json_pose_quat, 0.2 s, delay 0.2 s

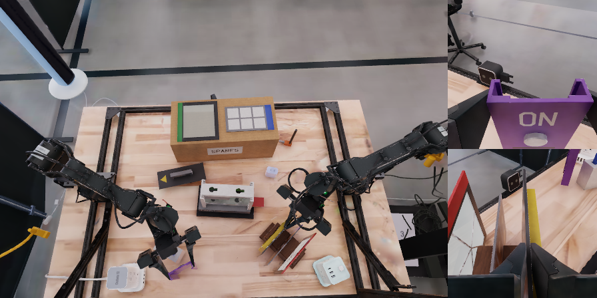R -155 -188 155, -57 62 -54, 73 68 0, 3. L -269 139 151, -81 -39 -43, -43 90 0, 71. Camera -291 9 1034, 41 -1 -91, -3 -100 -1
{"right": {"position": [-0.155, -0.188, 0.155], "rotation": [0.442, -0.352, -0.803, -0.192], "gripper": 0.003}, "left": {"position": [-0.269, 0.139, 0.151], "rotation": [0.520, 0.187, -0.826, 0.117], "gripper": 0.071}}

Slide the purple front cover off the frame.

{"right": {"rotation": [0.441, -0.353, -0.803, -0.192], "gripper": 0.000}, "left": {"position": [-0.269, 0.139, 0.141], "gripper": 0.030}}
